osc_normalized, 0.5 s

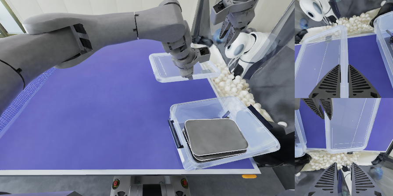R 618 -342 412, 42 -29 -86, 90 23 37, 43. L 572 -217 238, 43 -45 -78, -90 -13 -41, 22. Base. Head 0 49. Camera 49 25 650, 66 -1 -75, -1 -100 0

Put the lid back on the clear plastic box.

[0.000, 0.000, 0.000, 0.000, 0.000, 0.000, 0.27, -0.002, -0.001, -0.001, 0.000, 0.000, 0.000, 1.00, -0.156, -0.018, 0.003, 0.000, 0.000]
